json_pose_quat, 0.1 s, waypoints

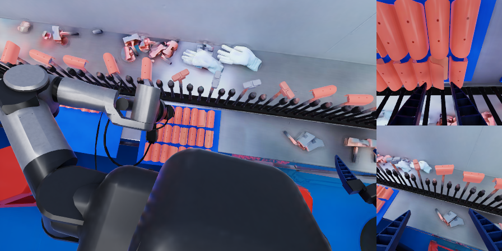R 241 -418 327, 76 30 -58, 38 -92 2, 102. L 299 176 66, 22 3 -98, -11 99 0, 42. Camera 122 20 864, 18 4 -98, 23 -97 0
{"right": {"position": [0.241, -0.418, 0.327], "rotation": [0.083, -0.870, -0.178, -0.452], "gripper": 0.102}, "left": {"position": [0.299, 0.176, 0.066], "rotation": [0.110, -0.057, 0.992, 0.007], "gripper": 0.042}}

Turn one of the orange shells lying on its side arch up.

{"left": {"position": [0.299, 0.176, 0.054], "rotation": [0.109, -0.057, 0.992, 0.006], "gripper": 0.027}}
